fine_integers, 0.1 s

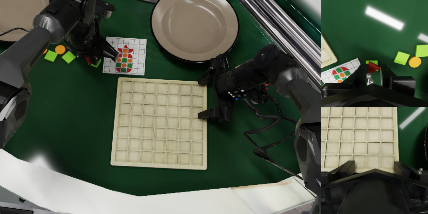R 365 -104 21, -5 50 -86, 100 10 0, 76. L 421 185 46, 4 -1 -100, 31 95 1, 19. Camera -7 -1 865, 37 0 -93, 12 -99 5
36528,-10449,2071,-18201,-20036,-4964,7594,42111,18510,4631,4830,30603,4,1867

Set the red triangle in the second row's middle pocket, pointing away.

35673,-10773,478,-18259,-19854,-4361,7595,41975,18345,4758,5004,30543,-88,532
